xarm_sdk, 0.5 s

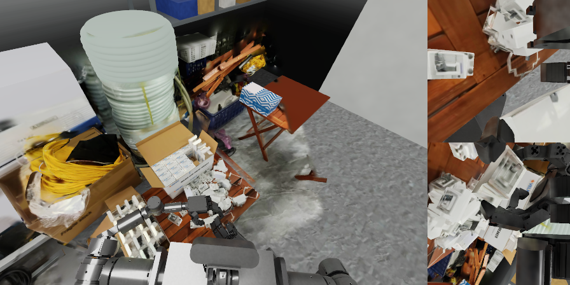R 248 -8 200, 69 53 -49, -47 -20 -86, 66, tips -59 -55 144, -77 -129 142, -54 -150 141, -6 -90 63. L 310 58 150, -42 -20 -88, 59 -80 -10, 58, tips -57 82 129, -84 174 130, -40 155 128, -11 105 33. Camera -44 32 1254, 64 2 -77, 7 -100 3
right.set_servo_cartesian([248.2, -8.1, 200.2, -119.8, 6.4, -55.9])
right.set_gripper_position(450)
right.move_thumb(-59.0, -55.0, 143.5)
right.move_index(-76.6, -129.0, 142.4)
right.move_middle(-53.9, -150.2, 141.3)
right.move_ring(-5.8, -89.9, 63.4)
left.set_servo_cartesian([309.8, 58.1, 150.3, -173.8, 27.3, 39.2])
left.set_gripper_position(379)
left.move_thumb(-56.6, 81.9, 128.9)
left.move_index(-83.9, 174.0, 129.9)
left.move_middle(-39.5, 155.1, 127.6)
left.move_ring(-10.8, 104.9, 33.1)

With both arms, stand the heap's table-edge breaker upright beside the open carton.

right.set_servo_cartesian([245.7, 10.4, 190.5, -119.5, 7.7, -57.1])
right.set_gripper_position(466)
right.move_thumb(-58.7, -54.6, 143.7)
right.move_middle(-53.8, -149.9, 141.2)
right.move_ring(-5.7, -90.1, 63.9)
left.set_gripper_position(365)
left.move_index(-83.5, 173.4, 130.0)
left.move_middle(-39.4, 154.8, 127.5)
